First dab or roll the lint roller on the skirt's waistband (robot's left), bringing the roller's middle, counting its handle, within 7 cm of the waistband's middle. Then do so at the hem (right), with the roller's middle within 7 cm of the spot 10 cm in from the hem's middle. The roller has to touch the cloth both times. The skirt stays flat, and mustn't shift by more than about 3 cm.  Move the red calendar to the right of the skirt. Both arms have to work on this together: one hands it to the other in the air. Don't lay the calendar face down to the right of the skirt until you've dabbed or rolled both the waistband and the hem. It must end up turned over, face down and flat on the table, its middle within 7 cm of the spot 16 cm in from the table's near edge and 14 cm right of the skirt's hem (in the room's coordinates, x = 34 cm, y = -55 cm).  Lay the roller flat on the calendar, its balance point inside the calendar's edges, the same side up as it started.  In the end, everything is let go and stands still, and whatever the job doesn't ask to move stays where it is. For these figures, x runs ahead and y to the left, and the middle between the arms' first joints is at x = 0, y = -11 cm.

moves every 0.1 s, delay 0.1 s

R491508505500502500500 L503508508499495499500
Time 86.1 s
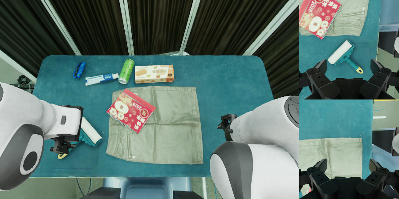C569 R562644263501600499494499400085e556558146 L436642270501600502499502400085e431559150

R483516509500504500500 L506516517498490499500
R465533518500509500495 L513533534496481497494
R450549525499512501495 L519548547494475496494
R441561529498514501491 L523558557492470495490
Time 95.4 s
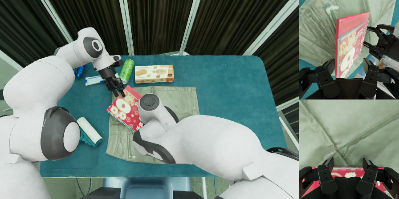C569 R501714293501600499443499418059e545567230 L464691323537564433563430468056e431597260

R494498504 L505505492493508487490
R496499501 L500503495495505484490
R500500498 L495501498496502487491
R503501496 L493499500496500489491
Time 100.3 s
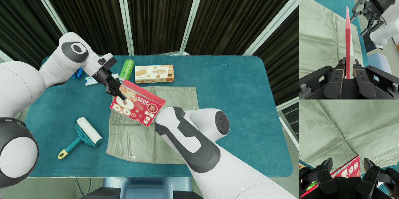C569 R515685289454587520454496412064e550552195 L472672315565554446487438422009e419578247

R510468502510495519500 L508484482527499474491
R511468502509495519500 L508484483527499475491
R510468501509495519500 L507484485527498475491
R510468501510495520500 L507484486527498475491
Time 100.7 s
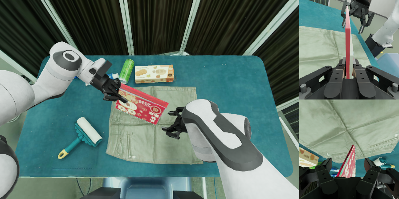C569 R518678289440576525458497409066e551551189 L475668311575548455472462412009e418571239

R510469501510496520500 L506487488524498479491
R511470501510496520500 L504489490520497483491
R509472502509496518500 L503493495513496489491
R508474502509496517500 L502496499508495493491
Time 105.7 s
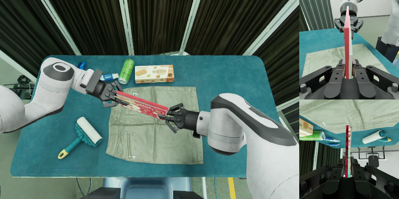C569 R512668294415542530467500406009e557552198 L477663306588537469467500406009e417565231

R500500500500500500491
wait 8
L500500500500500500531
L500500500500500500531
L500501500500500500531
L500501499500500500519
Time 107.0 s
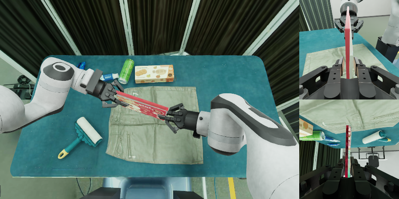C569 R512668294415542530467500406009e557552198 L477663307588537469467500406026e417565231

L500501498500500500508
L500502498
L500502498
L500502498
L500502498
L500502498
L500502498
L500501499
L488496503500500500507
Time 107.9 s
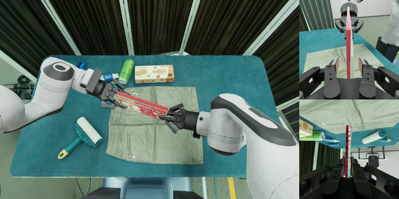C569 R512668294415543530467500406009e557552198 L477663306588537469467500406040e417565231

L477491508500500500507
R505499499 L456483514500500501517
R510500497 L438477519500499503512
R522500494 L434486509499494510512
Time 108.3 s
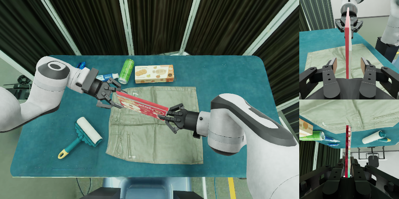C569 R512668294415543530467500406009e557552197 L472661308588537470468499405053e416565231

R532500490 L437498497497488516500
R551501486500500502491 L446512480495484522500
R565502483500499502491 L454521468494481526500
R577502482500498502491 L458526460494479529500
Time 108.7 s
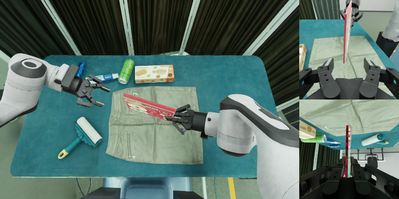C569 R522668292415544528469500405009e559552197 L453661309585547479480492402060e415562225

R583503484 L458527456494478531500
R584503486501498502491 L456527455494478531500
R583505490502497502491 L455526455494478531500
R582507493502495503491 L454526456494478531500
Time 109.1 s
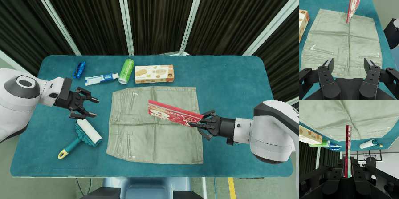C569 R547668286415545527469499405009e564552196 L441670299572569492505483402060e424555212

R583512495501495503491 L454527458494478531500
R584516496501494503491 L453526458494478531500
R585518496501494503491 L453526459494478530500
R586518495501494504491 L454526460494478530500
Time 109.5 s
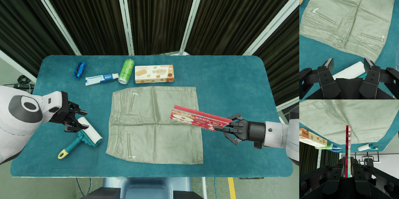C569 R572667281414545525472500404009e573554200 L428678288550587500533481408060e432551200

R586518495501494504491 L454525460494478530500
R587518495501494504491 L454525461494478530500
R587518494501494504491 L453524461495478530500
R588519494501493504491 L460520467496481526500
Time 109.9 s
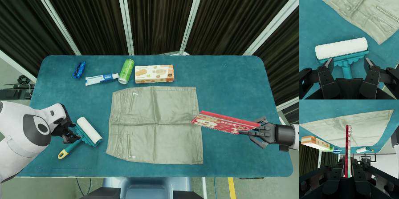C569 R598668278414545522475500403009e585559207 L415687277523597502558488419060e438551194

R588519493501493503491 L466516472497485521500
R575519495501493503491 L477508482498491514500
R562519497501494503491 L485502491499495509500
R538518501502494503491 L490498497500498506500
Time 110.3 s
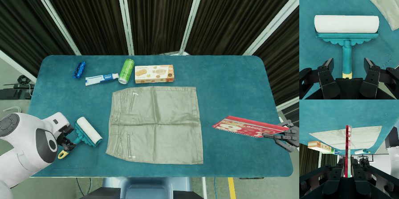C569 R622669274413545519478499403009e597567213 L407693269504600500571497430060e441551193

R519516503502495503491 L492497500501499504500
R506514503502495503491 L493497500501500504500
R501512502502496503491 L493497499501500504500
R500511502502496503491 L495498498500500503500
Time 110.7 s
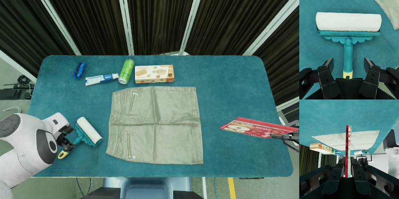C569 R630670274412544518479499402009e603573216 L406692269502600500572498430060e442551193

R500511502502497502491 L497499498
R500511502502497502491 L498499499
R500510502
R500506501
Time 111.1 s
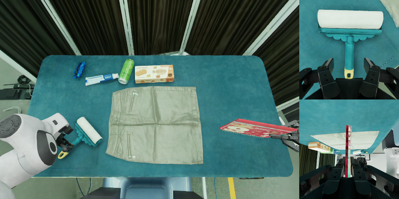C569 R629672275411543516482500402009e604574217 L405692269500600500572500430060e443551192

hold
R501497501
R500495500
R500496500
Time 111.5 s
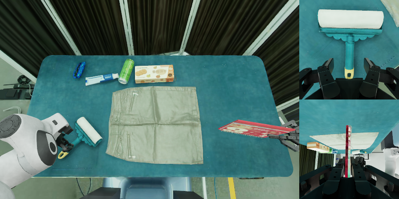C569 R630674275410542515483500401009e605576218 L405692269500600500572500430060e443551192

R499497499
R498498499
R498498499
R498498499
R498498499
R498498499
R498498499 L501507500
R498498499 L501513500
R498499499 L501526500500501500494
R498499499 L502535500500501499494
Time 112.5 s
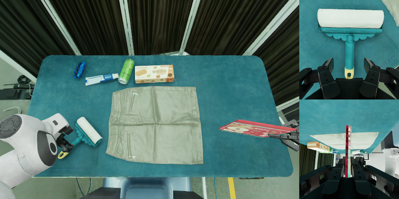C569 R630673275411542515483501401009e605576218 L405693269499600500572501430059e442551193

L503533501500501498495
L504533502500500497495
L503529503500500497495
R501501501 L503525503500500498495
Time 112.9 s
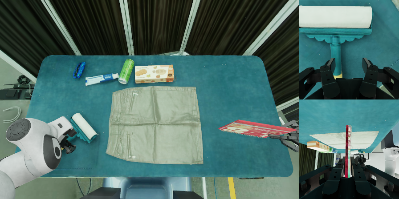C569 R629673275410542516483500401009e605575218 L405700268498600500571501429051e436551199

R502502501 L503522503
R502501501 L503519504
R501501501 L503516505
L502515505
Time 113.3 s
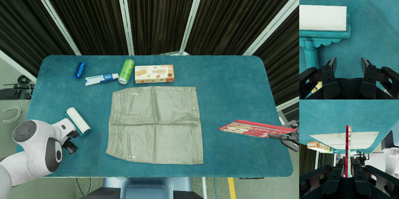C569 R629673275411542516483500402009e605575218 L405706267498600499570501429048e429552204

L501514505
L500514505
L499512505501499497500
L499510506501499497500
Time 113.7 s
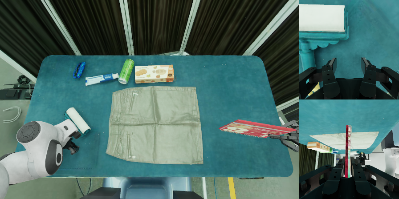C569 R630673275411542516483500402009e605575218 L406709267498600499570501429048e426553207

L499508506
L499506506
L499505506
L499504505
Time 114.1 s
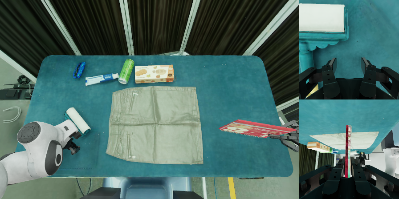C569 R630673275411542516483500402009e605575218 L406710267499600500570501429048e423554208

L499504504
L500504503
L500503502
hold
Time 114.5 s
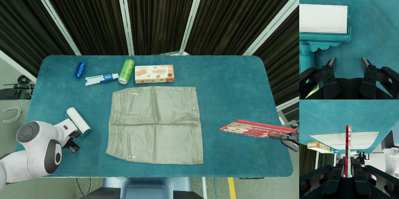C569 R630673275411542516483500402009e605575218 L405711268500600500571500429048e422554209

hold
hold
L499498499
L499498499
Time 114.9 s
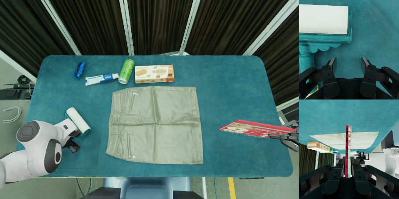C569 R630673275411542516483500402009e605575218 L406711269501600500571500429048e421554210

L499498499
L499498499
L499498499
L499498499
L499489499
L499481499
L498466500
L496454499
L485458508499502502500
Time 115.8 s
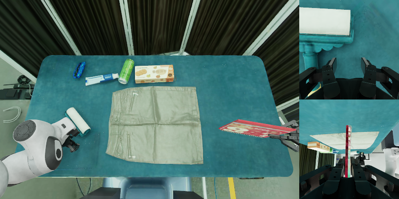C569 R629673275411542516482500402009e605575218 L405709270502600501571499430048e424554208

L477465517499503502500
L483479516
L479492519499502498507
L473499521499503498507
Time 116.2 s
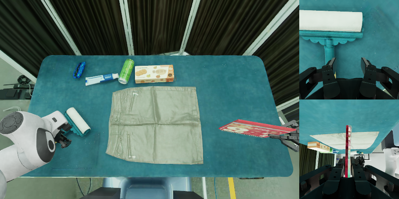C569 R629673275411542516482500402009e605575218 L399697274498600501571503429049e433551201

L476503519498502497506
L480514519498502496500
L485523518498501496500
L493522514498500496500
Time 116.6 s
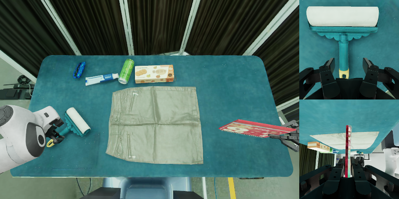C569 R629673275411542516482500402009e605575218 L390696279496600501568503427055e428552204

L499526511499499496493
L502526508500500496493
L503525505500500497494
L504523504
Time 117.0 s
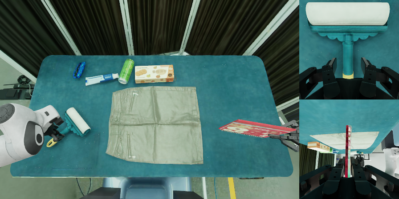C569 R629673275411542516482500402009e605575218 L388702281498600500568501427048e419554209

L504520504
L504517505
L504515506
L505515506
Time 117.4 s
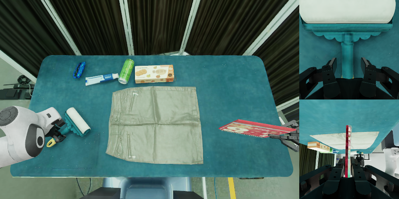C569 R629673275411542516482500402009e605575218 L388706280499600500568501427048e414556211

L506515506
L506513506
L506510506
L505508506
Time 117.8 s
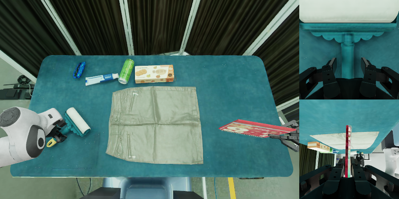C569 R629673275411542516482500402009e605575218 L388709280500600500568501427048e412558213

L505506506
L505505505
L505504504
L503503503
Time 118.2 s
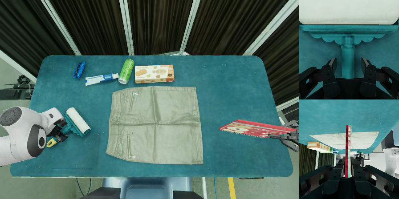C569 R629673275411542516482500402009e605575218 L389710281500600500568500427048e411558214

L501502502
hold
hold
hold
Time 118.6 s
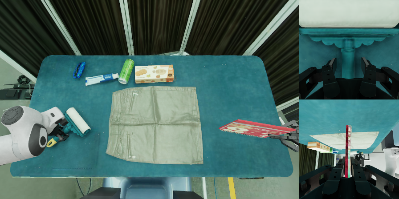C569 R629673275411542516482500402009e605575218 L389711282501600500568500427048e410559215

hold
hold
L500499499500500501460
L500499499500500501460
L500499499500500500460
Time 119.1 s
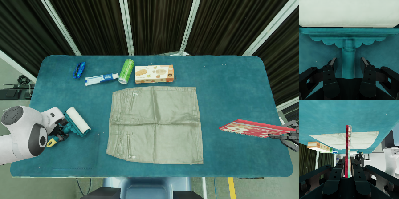C569 R629673275411542516482500402009e605575218 L389711282500600500568500427039e410559215

L500499499500500500469
L500499499500500500474
L500499499500500500474
L500499499500500500474
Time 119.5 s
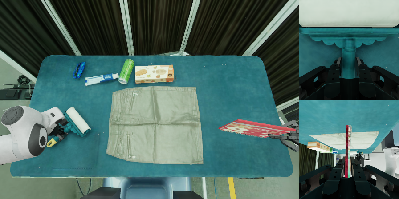C569 R629673275411542516482500402009e605575218 L389711282500600500568500427026e411559215

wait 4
L500490499
L500481499
L502463499
L503447498
L514446499498501502490
L525452499498501503490
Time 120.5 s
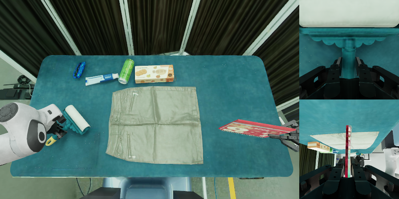C569 R630673275411542516482500402009e605575218 L390704284502600501569499428026e416556212

L524468498498501503490
L533484499
L539494500498499501490
L546499503497498501490
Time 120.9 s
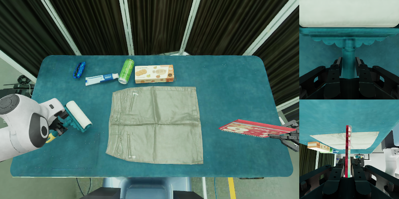C569 R630673275411542516482500402009e605575218 L397694286498600500568501426026e427553206

L537499502498498501490
L537498504498498501490
L537497505497498502490
L542497506497498502490
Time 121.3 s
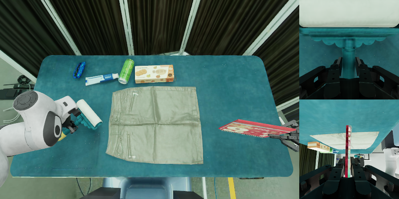C569 R630673275411542516482500402009e605575218 L408695288498600499569500427026e430553206

L533497505497499503490
L534497508497500503490
L535497510497500503490
L540497512497499503490
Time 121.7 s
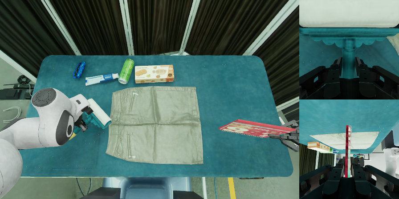C569 R630673275411542516482500402009e605575218 L421695289497600497570500428026e432553206

L532498511
L535501512
L537503513497500501490
L541504514497499501490
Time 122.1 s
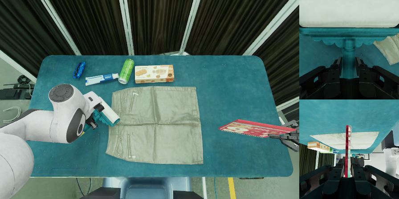C569 R630673275411542516482500402009e605575218 L431694291494600496570502429026e433553207

L542512514496499500490
L538518514497500500490
L527518511497500500490
L516522508497499499490
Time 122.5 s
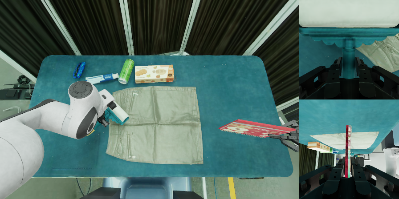C569 R630673275411542516482500402009e605575218 L442696294492600495570502429026e431554212

L506523507
L501523507
L501522507
L503518507
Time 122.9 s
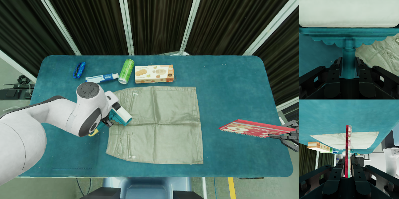C569 R630673275411542516482500402009e605575218 L444701294492599493570501429026e428557218

L504515507
L504513508
L503512508
L503511508
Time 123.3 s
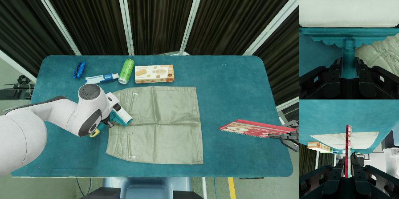C569 R630673275411542516482500402009e605575218 L444706294492599492571500429026e425559223

L503511508
L503508508
L503506508
L503506507
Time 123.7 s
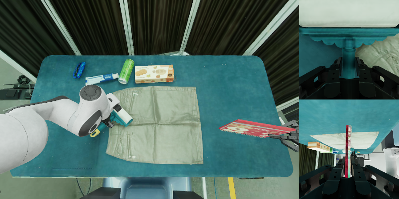C569 R630673275411542516482500402009e605575218 L444708294492599492570500429026e424560224

L503506507
L503506507
L503506507
L503505506
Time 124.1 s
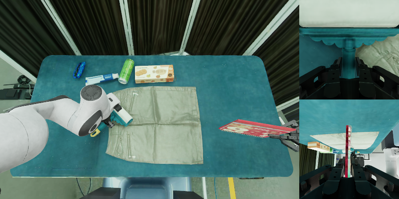C569 R630673275411542516482500402009e605575218 L445708295492599493570501429026e424560225

L502503504
L502501503
L502500502
L501499501
